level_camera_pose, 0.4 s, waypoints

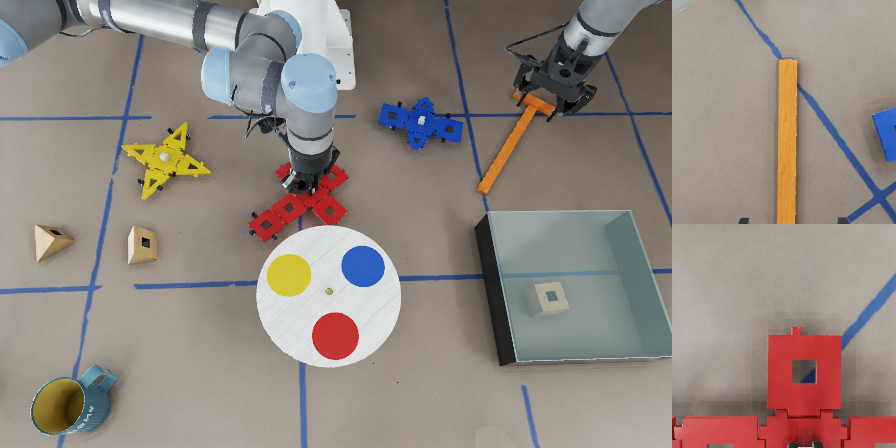R -15 767 428, 0 100 0, 73 0 68, 13. L 437 683 573, 0 100 0, -83 0 56, 62. Camera 819, 4 91 41, 100 -5 0
R496692357500600500573500568013 L609671393500600500417500556062

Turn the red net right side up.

R496692357500600500573500568000
